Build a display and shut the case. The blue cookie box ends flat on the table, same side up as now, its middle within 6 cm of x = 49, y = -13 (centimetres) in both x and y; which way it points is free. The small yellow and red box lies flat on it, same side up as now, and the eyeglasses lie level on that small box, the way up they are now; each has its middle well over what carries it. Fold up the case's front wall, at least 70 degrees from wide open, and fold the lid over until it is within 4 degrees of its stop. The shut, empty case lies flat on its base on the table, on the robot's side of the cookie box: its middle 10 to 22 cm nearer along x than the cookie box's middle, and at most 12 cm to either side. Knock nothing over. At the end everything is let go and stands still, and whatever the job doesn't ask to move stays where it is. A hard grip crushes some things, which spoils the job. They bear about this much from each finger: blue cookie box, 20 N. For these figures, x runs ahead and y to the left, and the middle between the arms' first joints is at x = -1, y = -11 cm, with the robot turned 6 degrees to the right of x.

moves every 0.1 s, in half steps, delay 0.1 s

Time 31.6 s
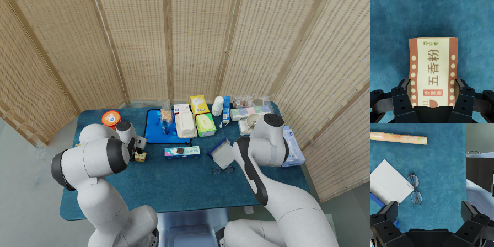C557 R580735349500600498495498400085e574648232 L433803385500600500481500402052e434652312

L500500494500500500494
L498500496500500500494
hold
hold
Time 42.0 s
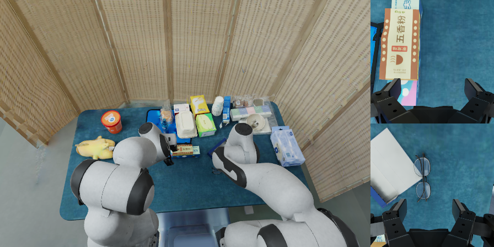C557 R563767359501600499511499401062e574640260 L488782371536593501509498400085e457642289

R458594519 L450484446507502462500
R465592515500498502500 L452484446507502458500
R473576512 L461484457507502464500
R479564508 L465484463507502466500
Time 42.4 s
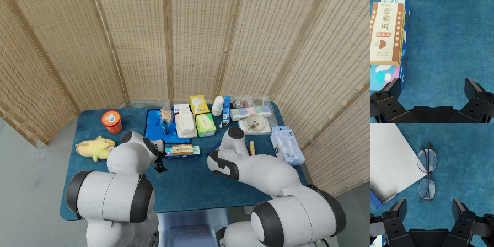C557 R559779361501600499514499401062e572640273 L480782362551586501508497400085e457641284

R483550507500500500500 L474484472509500469500
R485540507 L482484476508500471500
R487532507 L486486481510500473500
R487528507 L489486487510500477500
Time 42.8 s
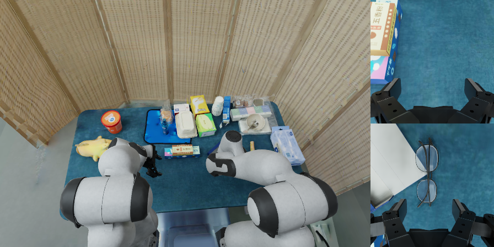C557 R558785361500600498515499401062e572641280 L475781357560580501507496400085e455641282

R489520507 L493484493510500479500
R489514507 L494484498510498481500
R489510507 L496484500509498483500
R489506507 L494486498509500483500
